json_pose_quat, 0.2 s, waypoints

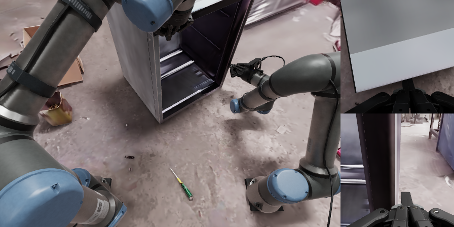R 655 -293 173, 78 58 -24, 60 -80 1, 0. L 387 51 552, 41 16 -90, 36 -93 0, 1. Camera -143 47 938, 53 -1 -85, 0 -100 1
{"right": {"position": [0.655, -0.293, 0.173], "rotation": [0.191, -0.744, -0.254, -0.587], "gripper": 0.000}, "left": {"position": [0.387, 0.051, 0.552], "rotation": [0.041, -0.958, -0.177, -0.222], "gripper": 0.001}}

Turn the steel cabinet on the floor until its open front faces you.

{"right": {"position": [0.650, -0.283, 0.174], "rotation": [0.196, -0.742, -0.256, -0.587]}, "left": {"position": [0.392, 0.060, 0.555], "rotation": [0.040, -0.957, -0.175, -0.227]}}
